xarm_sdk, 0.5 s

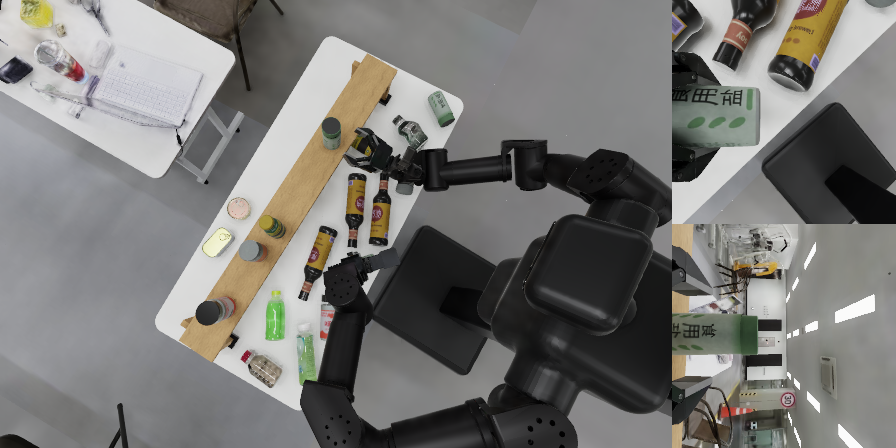R 551 -173 191, 97 9 23, 9 -100 0, 76. L 340 125 88, -13 -17 -98, -75 66 -1, 50. Camera 397 176 1124, 7 -12 -99, -86 -51 0
right.set_servo_cartesian([550.7, -173.5, 190.5, -0.3, -76.5, -174.5])
right.set_gripper_position(609)
left.set_servo_cartesian([340.5, 124.6, 88.2, -179.3, -12.2, -131.3])
left.set_gripper_position(398)

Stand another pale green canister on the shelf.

right.set_servo_cartesian([513.5, -197.7, 159.6, -154.8, -89.2, -21.4])
right.set_gripper_position(594)
left.set_servo_cartesian([389.2, 97.0, 130.9, -172.0, -3.1, -140.6])
left.set_gripper_position(251)
